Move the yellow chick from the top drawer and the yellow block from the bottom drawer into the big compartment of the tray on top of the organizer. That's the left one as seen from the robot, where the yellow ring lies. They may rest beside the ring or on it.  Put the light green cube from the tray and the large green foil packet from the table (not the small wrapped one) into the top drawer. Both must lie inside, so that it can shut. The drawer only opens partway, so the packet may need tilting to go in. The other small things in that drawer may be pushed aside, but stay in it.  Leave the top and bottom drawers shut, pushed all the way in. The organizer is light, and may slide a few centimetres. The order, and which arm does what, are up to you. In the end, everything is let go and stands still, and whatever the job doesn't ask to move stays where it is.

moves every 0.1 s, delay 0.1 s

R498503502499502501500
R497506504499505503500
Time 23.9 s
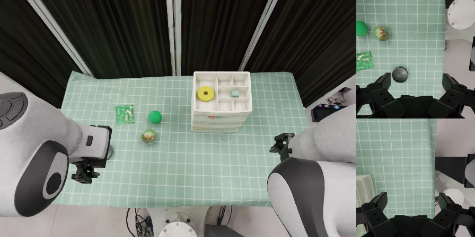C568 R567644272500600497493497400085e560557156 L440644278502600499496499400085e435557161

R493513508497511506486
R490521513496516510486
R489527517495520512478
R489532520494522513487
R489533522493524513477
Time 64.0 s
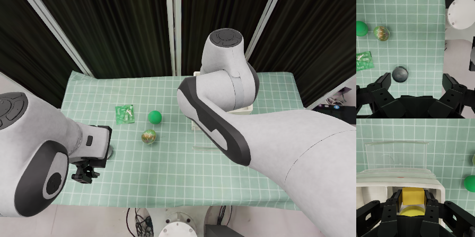C568 R525665330501600499400501503035e553557223 L440644278502600499496499400085e435557161

R496498501
R497499501
R497499501
R498499501
R498499501
R498499501
R498499501
R498499501
R498499501
R499499501
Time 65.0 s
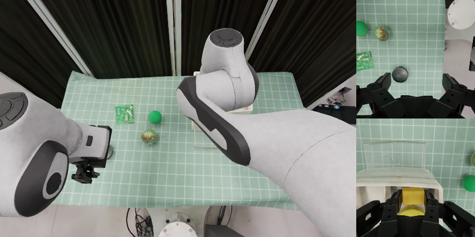C568 R525665330500600499400500503035e552557223 L440644278502600499496499400085e435557161

hold
hold
R500499501500500500514
R500499501500500500509
R500500500500500500509
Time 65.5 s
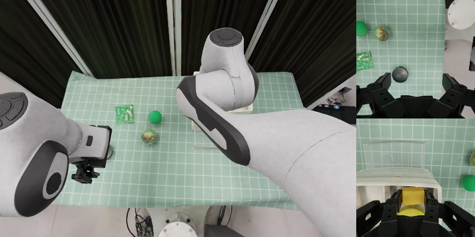C568 R524664331500600500400500503035e552557223 L440644278502600499496499400085e435557161

hold
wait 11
R500489500
R500479501
R501463501
R501448502
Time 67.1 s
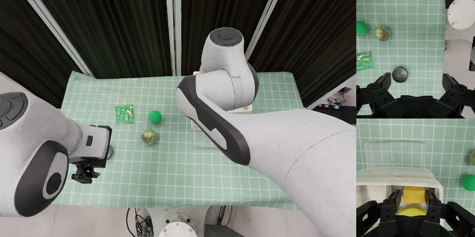C568 R524664331500600500400500503042e552557223 L440644278502600499496499400085e435557161

R504447486499499504500
R507455468498499509500
R509472464497499508500
R514487454497499510500
R516497447496499512500
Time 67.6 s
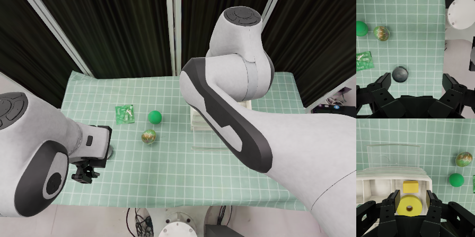C568 R523650330493600500400493502044e554555217 L440644278502600499496499400085e435557161

R517502440496499515500
R516501451497500511500
R516508453499500512484
R515515454501501514484
R515520454501501515487
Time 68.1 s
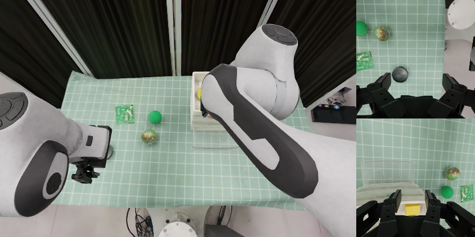C568 R526651315475597494403475501036e559551206 L440644278502600499496499400085e435557161

R518529456502501515474
R518533459503501515478
R517537461503502516481
R514527469503502511490
R514528470503502511493
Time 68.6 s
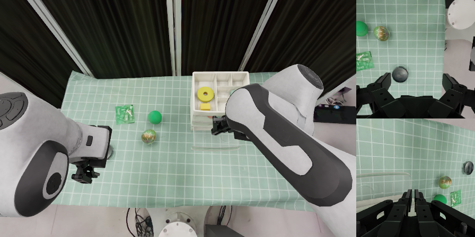C568 R530660304457590495410457502007e562550200 L440644278502600499496499400085e435557161

R512529471503501512494
R513533468503501515500
R512527474502501511500
R513531475502501511500
R512534476502501512500
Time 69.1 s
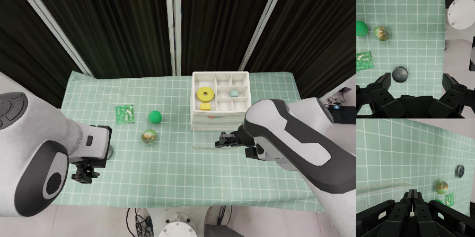C568 R534671296442581498419442502002e564551201 L440644278502600499496499400085e435557161

R511540474502501514499
R511546475503503514499
R509549478504504514499
R505543482504504513499
R502544487505506512499
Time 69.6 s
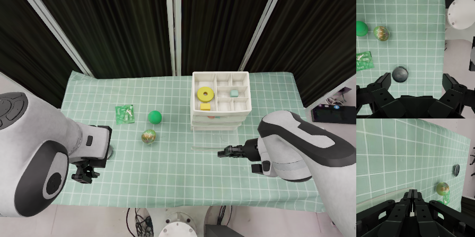C568 R538685290430571505429430501002e564552209 L440644278502600499496499400085e435557161

R500545492506507512499
R499541494506507510499
R498538500506507509499
R498535507507507509499
R497522519508506506499
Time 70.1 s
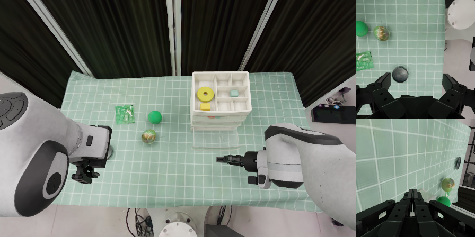C568 R539701288424562518437422501002e563558225 L440644278502600499496499400085e435557161

R497513528509506503499
R496503534509505501499
R494497536508504500499
R495496535508504499499
R496497535508505498499
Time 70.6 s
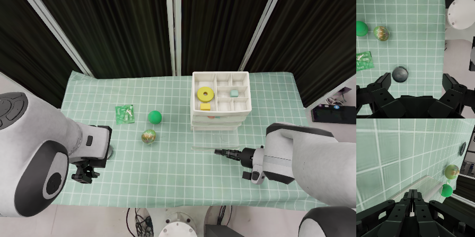C568 R539706297424557531439421498002e562563234 L440644278502600499496499400085e435557161

R497498534507505497499
R497499533507504497499
R497500523504503498499
R497501519503502498499
R497502516
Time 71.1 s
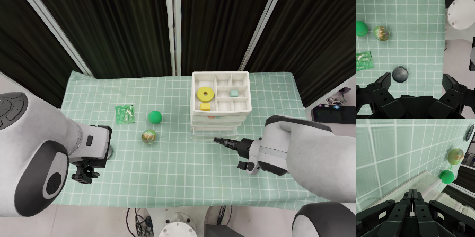C568 R538704311428555542437423494002e561564236 L440644278502600499496499400085e435557161

R497502516
R497503516
R497503512
R497503511
R497503510
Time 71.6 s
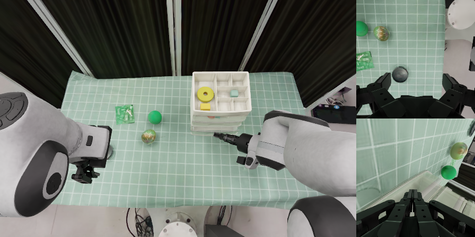C568 R539704316429555543436424492002e560565238 L440644278502600499496499400085e435557161

R496503510
R496503508
R496503508
R496503508497501501499
R496502507497501501499
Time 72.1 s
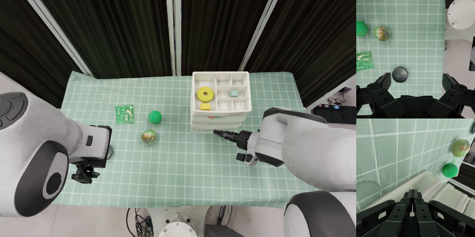C568 R539704319429555544435424490002e560566239 L440644278502600499496499400085e435557161

R496502505497501501499
R496502503497501501499
R496502502497501501499
R496502502497501501499
R496502502497501501499
R496502502497501501499
R496502502497501501499
R497502502497501501499
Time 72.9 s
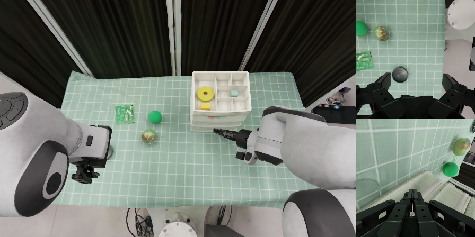C568 R538704320429555544436424491002e560567240 L440644278502600499496499400085e435557161

R498501501
hold
hold
hold
hold
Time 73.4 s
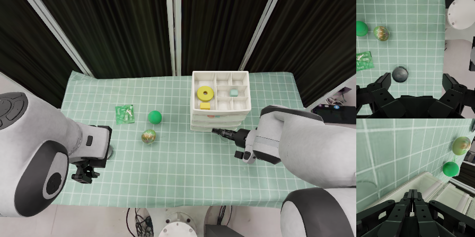C568 R538705321429556543436424493002e559567240 L440644278502600499496499400085e435557161

R500495490
R500490479
R498473468498502501499
R497455457496503502499
R497432462494506504499
R497416470492507506499
R497430477494505505499
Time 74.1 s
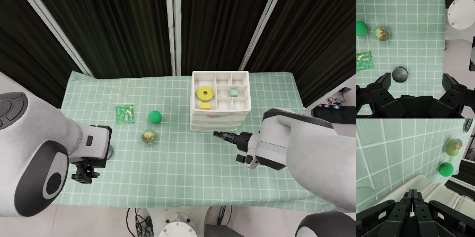C568 R538697315430557543437422500002e560561231 L440644278502600499496499400085e435557161

R496435480494505505499
R496442479493505505499
R496454485492504505499
R496461492493503505499
R496479499495501503499
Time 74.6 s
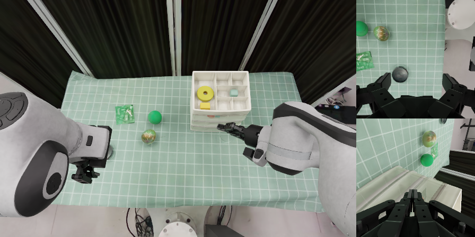C568 R538675315430556545443419512002e563553212 L440644278502600499496499400085e435557161

R497494503496500502499
R497504506
R498510506
R498513506
R497513505
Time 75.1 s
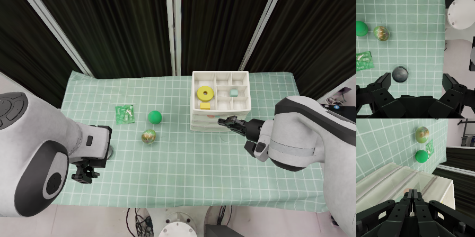C568 R538671318430555545445418515002e563553210 L440644278502600499496499400085e435557161

R497511504
R496510503
R496510502
R496509501
R496507500
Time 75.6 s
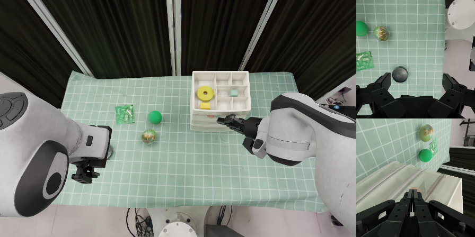C568 R538675321430557544444419517002e562554215 L440644278502600499496499400085e435557161

R496504499
R496502499
R496500498
R496500498
R496500498
R496500498
R496500498
R496500498
R497500498502498501499
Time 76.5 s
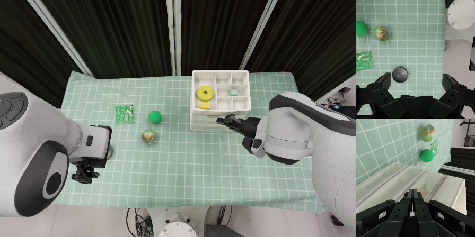C568 R538677321430557543444419517002e562554217 L440644278502600499496499400085e435557161

R497500498
R499500498
R499499498
R499499499
R499499499
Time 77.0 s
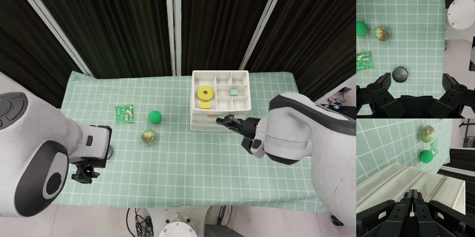C568 R537677321430557543444419516002e562555217 L440644278502600499496499400085e435557161

R499499499
R499499498
R499499498
R500499498
hold
R500502499
R500505499
R499508500
R500508500
R500508500
R500508501
R500506501
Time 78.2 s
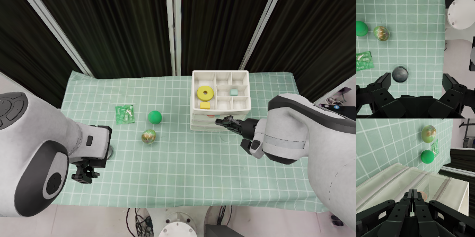C568 R537679321429556543445418516002e562555219 L440644278502600499496499400085e435557161

R500506500
R500506499
R500506499
R501506499
R501506499
R501506499
R501506499
R501506499
R500506488
R500506478
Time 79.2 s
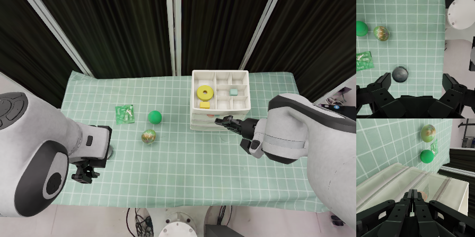C568 R537679321429555543445418515002e562555220 L440644278502600499496499400085e435557161

R500505465
R500505452499501500499
R499505441
R499504436
R499504439
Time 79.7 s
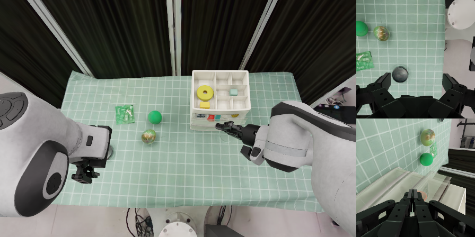C568 R536679315429554545446417514002e562554215 L440644278502600499496499400085e435557161

R500504444
R500503451
R500502456
R500500460
R501499462
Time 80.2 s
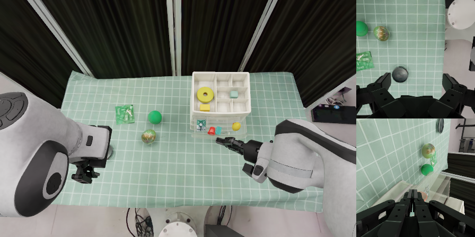C568 R536680301428554544447417515002e564552207 L440644278502600499496499400085e435557161

R501498463
R502498463
R502497463
R502496464
R502485467498496497499
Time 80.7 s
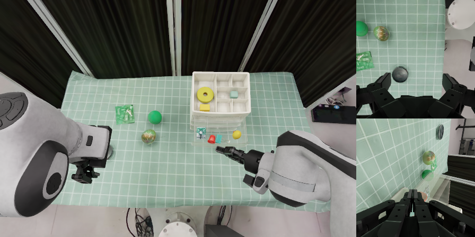C568 R535680293428554544447417516002e565551200 L440644278502600499496499400085e435557161

R503475470495492496499
R504461475493487493499
R506450482492485492499
R507448491493483490499
R508451498495482488499
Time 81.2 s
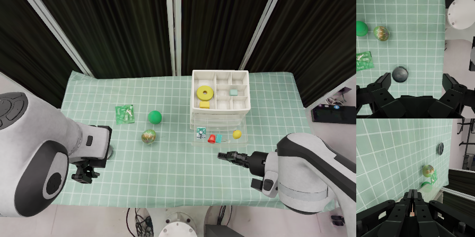C568 R536674286426560531441420513002e566550189 L440644278502600499496499400085e435557161

R509466501499480487499
R509480502502479487499
R510491502503478487499
R512498503504477487499
R513501506505476487499
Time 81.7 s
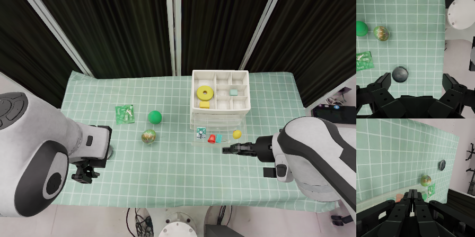C568 R537661288429570513429429495002e566550182 L440644278502600499496499400085e435557161

R514503508506475487499
R515503509506474487499
R515502509507474486499
R515501510507474486499
R514500510507474487499
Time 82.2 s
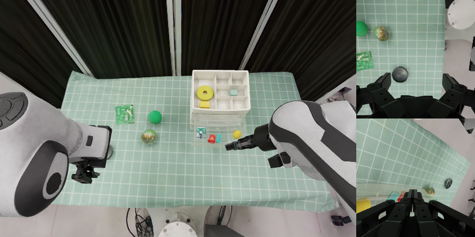C568 R541662292440580499426443465002e565550191 L440644278502600499496499400085e435557161

R514500510507474487499
R514499510507474487499
R514499510507474487514
R514498511507474487507
R514498511507474486510
